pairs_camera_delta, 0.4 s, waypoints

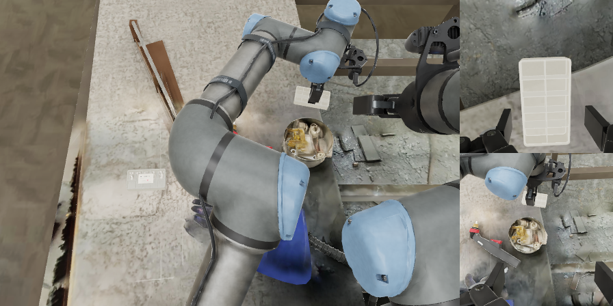R 263 -73 609, 1 -8 100, 100 3 0, 88. L 245 -182 1083, 0 43 90, -22 88 -42, 72. Camera 944, 1 -43 -90

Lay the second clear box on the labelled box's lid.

L: position x=+3 y=+15 z=+29 rotation rx=+0.0 ry=-0.3 rz=-0.5 grip=+1
